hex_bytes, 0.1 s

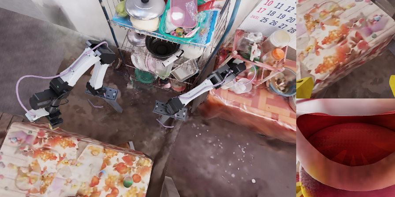R 644 1115 591, 38 19 91, 92 1 -39, 71. L -519 856 99, -56 64 -53, -69 0 72, 93. Camera 868, 0 97 24, 100 0 0

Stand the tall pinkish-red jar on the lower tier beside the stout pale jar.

80080080080A8007FDAE3800800800800800800000
